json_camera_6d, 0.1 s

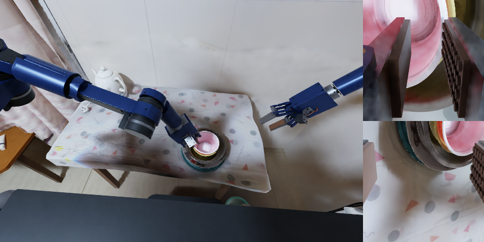R 306 11 557, -57 48 66, -82 -41 -41, 49. L 53 89 643, 37 43 82, -82 56 7, 17. Base. Head 4 51. Camera 671, 0 -62 -78
{"right": {"position": [0.306, 0.011, 0.557], "rotation": [-0.074, 0.777, -0.625, -0.816, -0.407, -0.410], "gripper": 0.049}, "left": {"position": [0.053, 0.089, 0.643], "rotation": [0.430, 0.704, -0.565, -0.824, 0.561, 0.073], "gripper": 0.017}, "base": [0.000, 0.000, 0.000], "head": [0.071, 0.889]}

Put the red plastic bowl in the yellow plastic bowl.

{"right": {"position": [0.306, 0.011, 0.557], "rotation": [-0.074, 0.777, -0.625, -0.816, -0.407, -0.410], "gripper": 0.050}, "left": {"position": [0.052, 0.082, 0.634], "rotation": [0.429, 0.705, -0.565, -0.824, 0.561, 0.074], "gripper": 0.018}, "base": [0.000, 0.000, 0.001], "head": [0.068, 0.887]}
